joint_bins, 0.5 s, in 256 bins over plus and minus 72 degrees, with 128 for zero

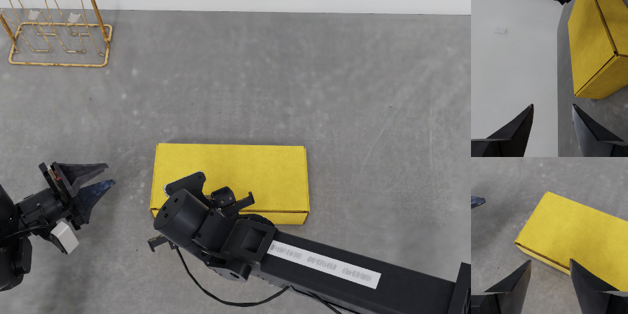R joints 63 99 74 -28 25 29, 271 62 142, 60 29 -74, 43 -90 0, 44. L joints 14 86 21 53 67 93, 324 217 143, 59 -80 -10, -19 -2 -98, 43. Camera 1 -3 853, 45 -1 -89, 1 -100 1

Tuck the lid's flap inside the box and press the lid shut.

129 127 129 126 129 129 129 128 128 128 128 128 128 129
